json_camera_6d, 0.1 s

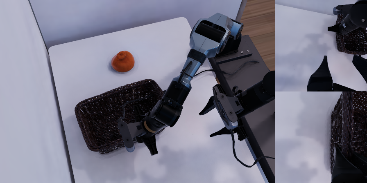R -6 146 1109, -37 40 84, -35 -90 27, 15. L 200 89 960, -64 49 59, -38 -87 31, 61. Camera 1112, 0 -50 -87
{"right": {"position": [-0.006, 0.146, 1.109], "rotation": [-0.857, 0.197, -0.476, -0.355, -0.895, 0.269], "gripper": 0.015}, "left": {"position": [0.200, 0.089, 0.960], "rotation": [-0.666, 0.022, -0.745, -0.379, -0.871, 0.313], "gripper": 0.061}}

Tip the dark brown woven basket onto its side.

{"right": {"position": [-0.009, 0.144, 1.113], "rotation": [-0.866, 0.187, -0.463, -0.338, -0.903, 0.267], "gripper": 0.000}, "left": {"position": [0.200, 0.089, 0.960], "rotation": [-0.666, 0.022, -0.745, -0.379, -0.871, 0.313], "gripper": 0.060}}
